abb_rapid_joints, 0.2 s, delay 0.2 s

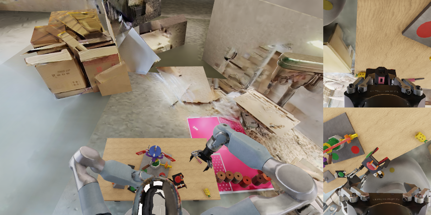R joints -89 -36 52 105 -139 -38 72, 344 -242 695, -24 35 -91, -57 -81 -16, 96. L joints 151 60 -75 -112 105 2 9, 319 -111 462, 12 -76 -64, 98 20 -5, 28. Camera -59 1 1676, 68 -3 -74, -1 -100 2
T_ROB_R: MoveAbsJ [-88.6,-36.2,51.6,104.5,-138.7,-37.7,71.6], vmax, fine, tool0;
T_ROB_R: g_MoveTo 95.6;
T_ROB_L: MoveAbsJ [151.2,59.7,-74.7,-112.2,104.8,2.4,9.2], vmax, fine, tool0;
T_ROB_L: g_MoveTo 28.0;

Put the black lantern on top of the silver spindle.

T_ROB_R: MoveAbsJ [-101.1,-31.1,52.4,94.0,-131.0,-39.8,71.7], vmax, fine, tool0;
T_ROB_R: g_MoveTo 96.0;
T_ROB_L: MoveAbsJ [151.9,49.8,-73.1,-106.3,113.2,21.3,-6.4], vmax, fine, tool0;
T_ROB_L: g_MoveTo 9.2;
